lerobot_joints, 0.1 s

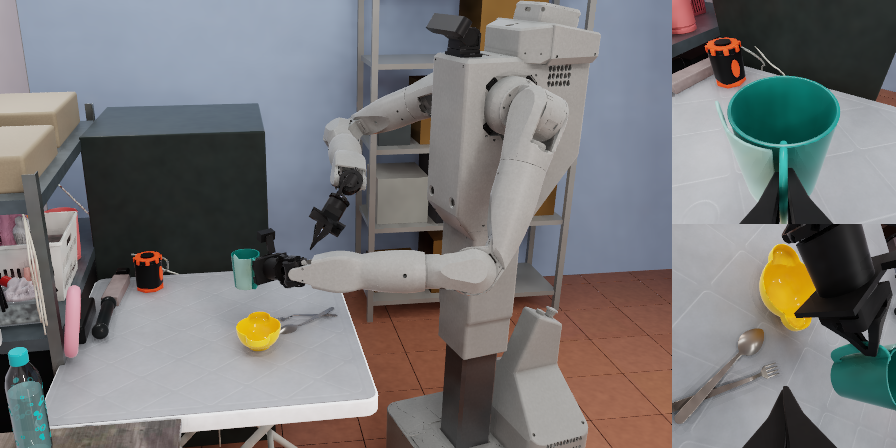R joints -52 -48 82 121 -48 -55 -23, 514 -27 228, 63 31 -71, 76 -44 49, 0. L joints 26 16 -31 -73 13 9 51, 668 -56 176, 28 -92 -27, -96 -29 0, 5. Camera 1050 1641 931, -32 -88 -34, -94 34 0
{"right_j1.pos": -52.3, "right_j2.pos": -48.2, "right_j3.pos": 81.9, "right_j4.pos": 121.3, "right_j5.pos": -47.9, "right_j6.pos": -54.7, "right_j7.pos": -22.9, "right_grip.pos": 0, "left_j1.pos": 25.7, "left_j2.pos": 15.6, "left_j3.pos": -31.3, "left_j4.pos": -72.9, "left_j5.pos": 13.0, "left_j6.pos": 8.9, "left_j7.pos": 50.7, "left_grip.pos": 5}

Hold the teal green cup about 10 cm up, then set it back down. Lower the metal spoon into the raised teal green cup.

{"right_j1.pos": -53.6, "right_j2.pos": -48.2, "right_j3.pos": 83.0, "right_j4.pos": 121.1, "right_j5.pos": -49.3, "right_j6.pos": -53.8, "right_j7.pos": -24.2, "right_grip.pos": 0, "left_j1.pos": 25.6, "left_j2.pos": 15.5, "left_j3.pos": -31.3, "left_j4.pos": -72.7, "left_j5.pos": 13.1, "left_j6.pos": 8.1, "left_j7.pos": 50.7, "left_grip.pos": 0}
